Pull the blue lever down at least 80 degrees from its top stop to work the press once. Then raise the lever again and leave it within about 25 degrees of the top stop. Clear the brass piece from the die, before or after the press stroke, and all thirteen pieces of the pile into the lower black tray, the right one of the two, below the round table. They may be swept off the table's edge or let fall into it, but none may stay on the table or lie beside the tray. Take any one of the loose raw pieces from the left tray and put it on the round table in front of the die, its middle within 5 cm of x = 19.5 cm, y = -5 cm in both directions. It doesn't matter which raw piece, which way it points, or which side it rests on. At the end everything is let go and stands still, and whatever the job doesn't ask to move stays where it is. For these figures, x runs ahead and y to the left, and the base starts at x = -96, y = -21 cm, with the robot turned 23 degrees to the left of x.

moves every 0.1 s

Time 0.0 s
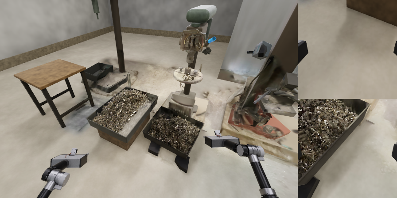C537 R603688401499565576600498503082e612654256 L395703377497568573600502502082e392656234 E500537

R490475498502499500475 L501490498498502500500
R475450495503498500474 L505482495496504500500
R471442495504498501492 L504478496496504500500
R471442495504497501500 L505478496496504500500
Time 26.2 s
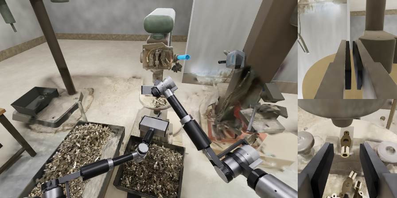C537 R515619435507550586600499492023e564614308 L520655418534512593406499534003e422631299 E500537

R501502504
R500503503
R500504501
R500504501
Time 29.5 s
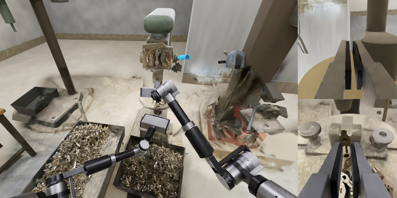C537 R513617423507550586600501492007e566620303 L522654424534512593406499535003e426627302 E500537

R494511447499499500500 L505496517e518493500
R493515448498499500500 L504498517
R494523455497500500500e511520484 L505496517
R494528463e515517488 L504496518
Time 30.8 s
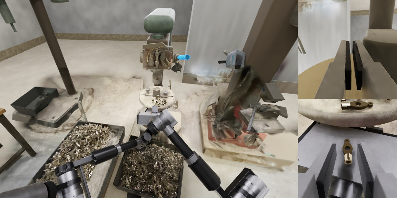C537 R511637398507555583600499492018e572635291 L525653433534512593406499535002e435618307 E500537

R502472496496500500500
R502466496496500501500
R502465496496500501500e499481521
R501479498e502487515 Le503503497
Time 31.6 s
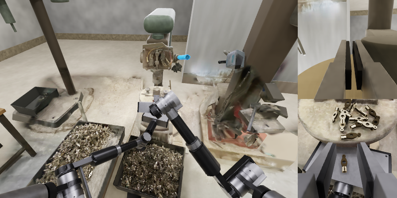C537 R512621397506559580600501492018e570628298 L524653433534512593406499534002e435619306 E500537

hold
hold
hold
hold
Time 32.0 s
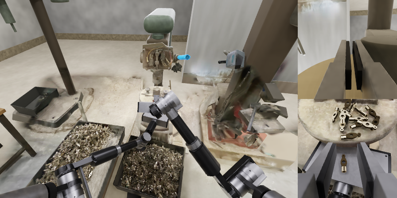C537 R512621397506559580600501492018e570627299 L524653433534512593406499534002e435619306 E500537

R503504522497500500512
R505509544495500500512
R507509551494500500500
R507508551494500501500
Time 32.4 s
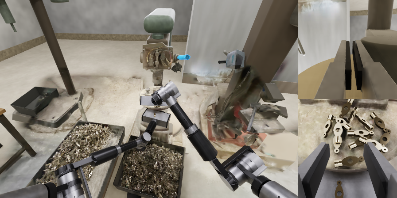C537 R514627414506566575600500493030e569619305 L524653433534512593406499534002e435619306 E500537

R507508551494501501500
R507508550494500500500
R505508530
R502509509
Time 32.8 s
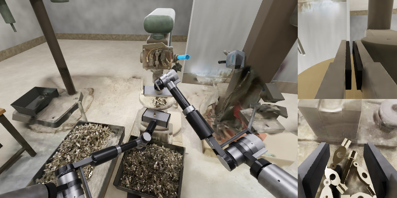C537 R517629431506570571600500492030e567607313 L524653433534512593406499534002e435619306 E500537

R499509502
R500509500
R500508500
R500509500
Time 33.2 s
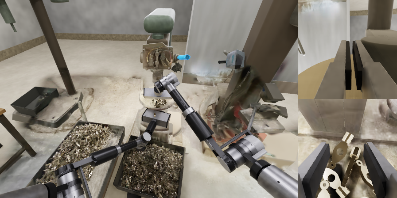C537 R516633431505570571600500493030e567608312 L524653433534512593406499534002e435619306 E500537

R500505500500500500477e496503496
R500502500500500500477e496502497
R499502499500500500488
R500501500500500500488
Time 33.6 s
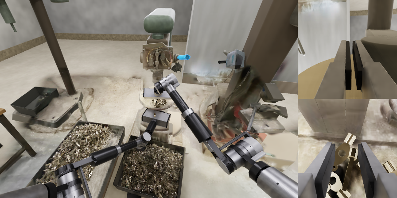C537 R516633431505569572600500493020e566609312 L524653433534512593406499534002e435619306 E500537

R500502500499500500488
R500502497
R500502494
R499502487
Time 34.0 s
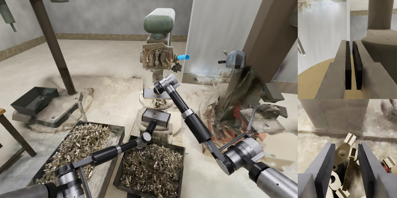C537 R516633430505569572600500493020e566610311 L524653433534512593406499534002e435619306 E500537

R499502481
R499501481
R499502481
R498502481
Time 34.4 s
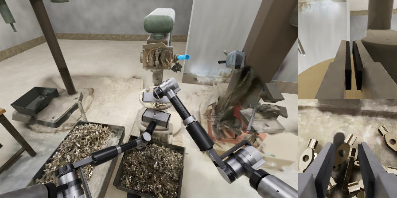C537 R515633421505569572600500493020e567616307 L524653433534512593406499534002e435619306 E500537

R498502481
R499502480
R499502480
R498502480
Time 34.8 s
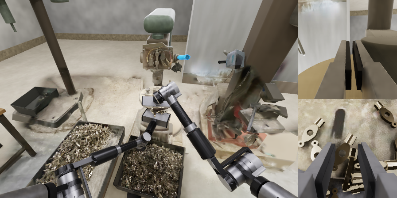C537 R515633414505569572600500493020e568621304 L524653433534512593406499534002e435619306 E500537

R498502480
R498493476
R498485471
R499490484500500500514e505502501
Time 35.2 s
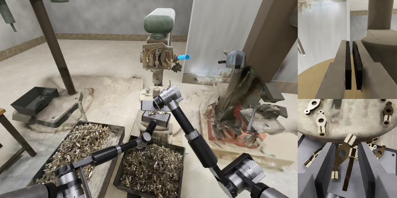C537 R514631402505571570600500493024e568625300 L524653433534512593406499534002e435619306 E500537

R499498497501500501514e506499504
hold
hold
hold
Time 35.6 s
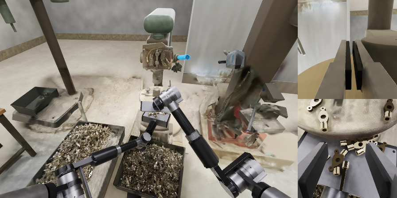C537 R514632402505571571600500493033e570625300 L524653433534512593406499534002e435619306 E500537

hold
R499482490508500499500
R499464479516500499500
R498478486510500499500
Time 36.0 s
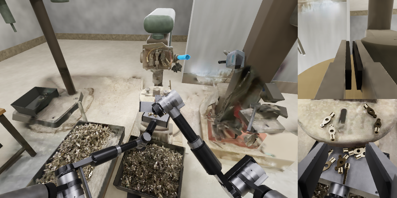C537 R513622398505561579600501493033e571628299 L524653433534512593406499534002e435619306 E500537

R499496496
hold
hold
hold
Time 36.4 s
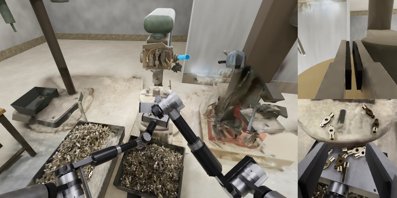C537 R514622397506560580600500492033e571627299 L524653433534512593406499534002e435619306 E500537

R495505520497496500474
R490509540494492500474
R491510547494492500495
R490510547494492500500
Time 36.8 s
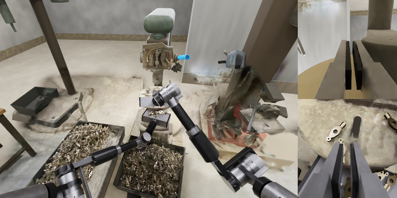C537 R510627410499565576600499502006e571622304 L524653433534512593406499534002e435619306 E500537

R491509546494492500500
R491509546494491500500
R495509527497495500500
R500509509
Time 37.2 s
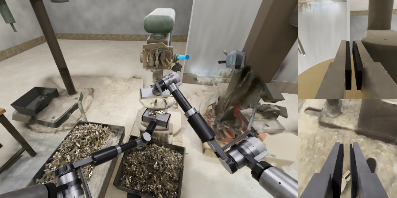C537 R507629428491570571599500513005e569610312 L524653433534512593406499534002e435619306 E500537

R499509502
R500509500
R500508500
R500508501
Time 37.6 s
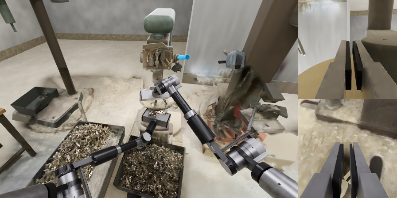C537 R506633428490570571599500514005e569611311 L524653433534512593406499534002e435619306 E500537

R501506497e496505495
R501504494e496507493
R501503487
R502502481
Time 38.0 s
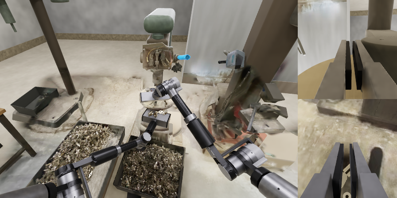C537 R506633425490569572599500514005e568615309 L524653433534513593406499534002e435619306 E500537

R503502480
R503502480
R503502481
R503502481
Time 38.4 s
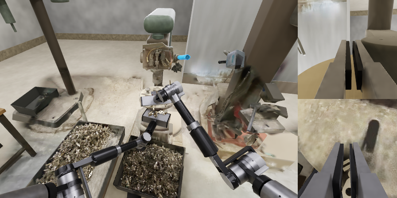C537 R507633416490569572599500514005e570621305 L524653433534513593406499534002e435619306 E500537

R503502480
R503502479
R503488476504504500500
R503476472507508500500
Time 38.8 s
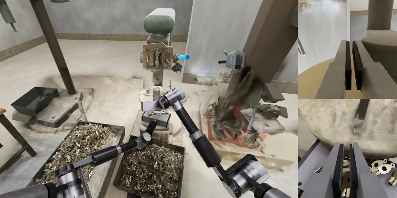C537 R510633407493569572599500510005e572626301 L524653433534513593406499534002e435619306 E500537

R502472472509509501500e502507494
R501471471509509501500e502505497
R500483484505504500500
R499497497
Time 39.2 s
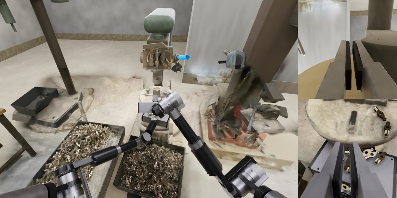C537 R510621397500560580600501499005e571628299 L524653433534513593406499534002e435619306 E500537

hold
hold
hold
hold
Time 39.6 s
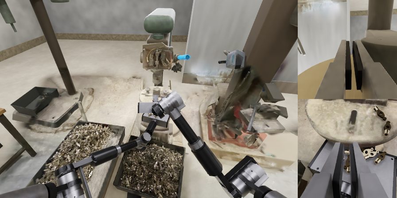C537 R510621397500560580600501499005e572628299 L524653433534513593406499534002e435619306 E500537

hold
hold
hold
hold
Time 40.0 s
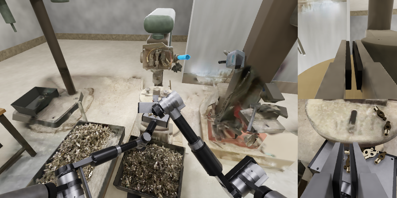C537 R510621397500560580600501499005e571628299 L524653433534513593406499534002e435619306 E500537

hold
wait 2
R517507516496507500518
R534513531492514501518
R538514535491516501500
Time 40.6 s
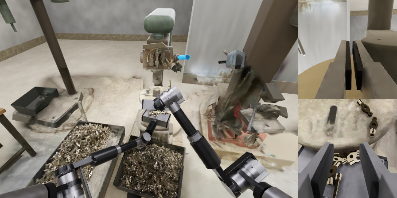C537 R517626403508565576599500489023e571625301 L524653433534513593406499534002e435619306 E500537

R538513535492515501500
R522512521496508501500
R507510507
R502510501
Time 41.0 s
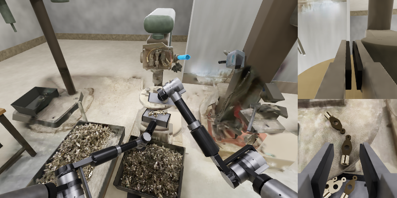C537 R527630413517570570597501475023e571620306 L524653433534513593406499534002e435619306 E500537

R501509500
R500508500
R501509500
R501506500499500500484
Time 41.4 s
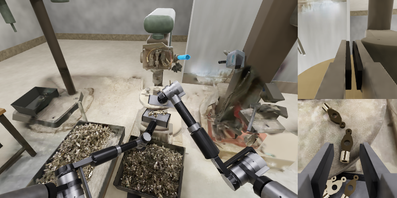C537 R527633413517570570597501476023e571621305 L524653433534513593406499534002e435619306 E500537

R500501500499500500484
hold
hold
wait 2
R498502498
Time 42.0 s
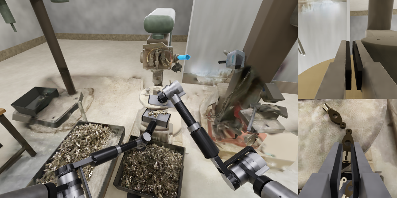C537 R527633413517570570597501476007e571621305 L524653433534513593406499534002e435619306 E500537

R495502496
R489502492
R484502488
R478493484
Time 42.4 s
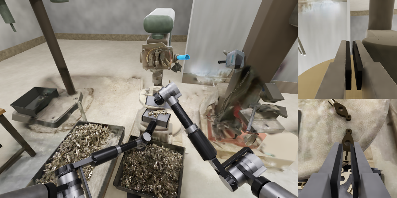C537 R525633411518569570597500475007e569621304 L524653433534513593406499534002e435619306 E500537

R475484482
R484488490500500500526e494493503
R495496498501500500526e502497504
R500499500501500500506
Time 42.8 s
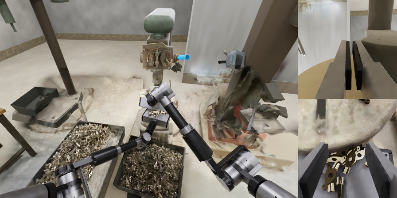C537 R517631405517571569597500475033e566620304 L524653433534513593406499534002e435619306 E500537

hold
hold
hold
R498491492504496499500
R495482483508493498500
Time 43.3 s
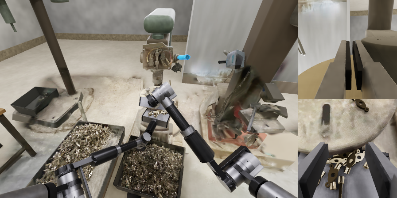C537 R516627403515567573598501479033e567621303 L524653433534513593406499534002e435619306 E500537

R495481479509493498500
R496482479508493499500
R498490488504496499500
R500498497
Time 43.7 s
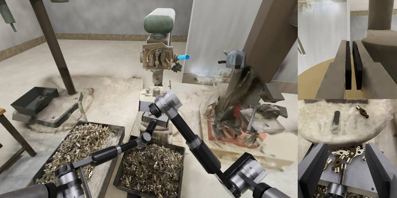C537 R515621397510560579599501486033e571626300 L524653433534513593406499534002e435619306 E500537

hold
hold
hold
R506505521498491500490
R513510541495482500490
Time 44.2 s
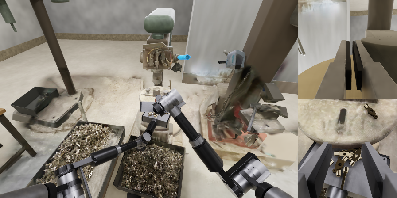C537 R514623399505561579600500494026e573627301 L524653433534513593406499534002e435619306 E500537

R521511547494482499500
R522510548494483499500
R520511548494482500500
R520510548494481499500e513480518
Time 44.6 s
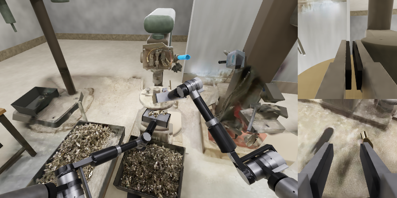C537 R521629420483569571597499524024e586621309 L524653433534513593406499535002e435619306 E500537

R514510528496491499500e500490507
R505510508
R500510501
R501510501
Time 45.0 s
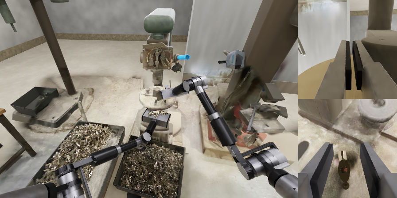C537 R526631428478570567595500531024e586619311 L524653433534513593406499535002e435619306 E500537

R500508501
R500508500e492507493
R501505500500500500484e492506494
R498503499500500501484
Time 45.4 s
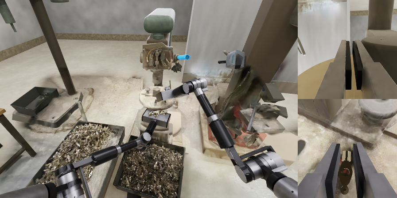C537 R526633429478570568595500531011e584620309 L524653433534513593406499535002e435619306 E500537

R498504498
R500501498
hold
hold
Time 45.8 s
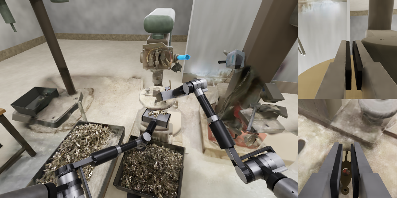C537 R526633429478569568595500531007e585621309 L524653433534513593406499535002e435619306 E500537

R499502497
R497502495
R493501487
R490501480
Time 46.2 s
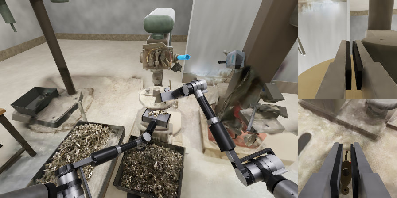C537 R524633425478569569595499531007e584623307 L524653433534513593406499535002e435619306 E500537

R489502478
R489502478
R489501479e491511488
R488502478e491510488
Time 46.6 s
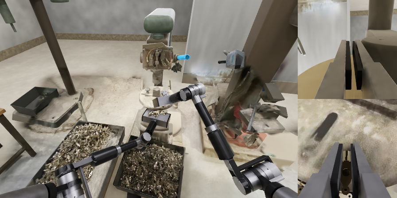C537 R520633416478569569595499531007e582627303 L524653433534513593406499535002e435619306 E500537

R488501478
R489501478
R487494474
R486484473
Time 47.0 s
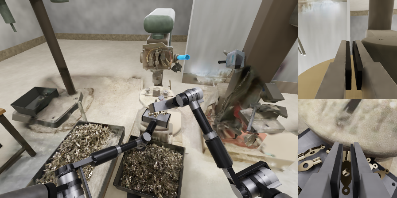C537 R515633405478571567595500531007e580630299 L524653433534513593406499535002e435619306 E500537

R491489485500499500526
R497497497500499500526
R500500500500500500505
hold
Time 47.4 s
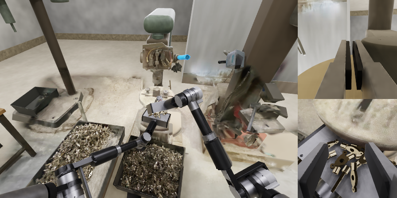C537 R513631402477571567595500532033e578630298 L524653433534513593406499535002e435619306 E500537

hold
hold
R500490495504508501500
R500482489508516502500
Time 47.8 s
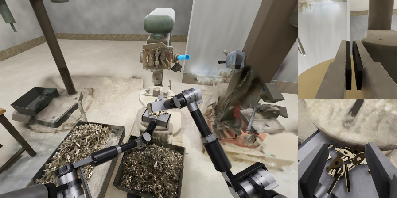C537 R514628402484567572597499522033e577631297 L524653433534513593406499535002e435619306 E500537

R497479485509516502500e492503494
R497480485509516502500e493500498
R497488492505508500500
R497497498
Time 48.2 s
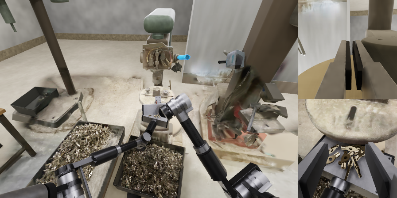C537 R512623396495560580600500506033e574632295 L524653433534513593406499535002e435620305 E500537

hold
hold
hold
R518499494500501500500 L499504490500501500500
R535498488 L498507480500502499500
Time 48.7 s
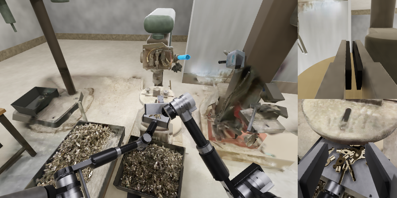C537 R515621395496560580600500506033e575632296 L525652431535512593406499535002e434621304 E500537

R540495488501501501500 L500518471499504499500
R542498488 L501529465499505500500
R542498487500502500500 L507539461500506500500
R542498487 L512548460499507501500
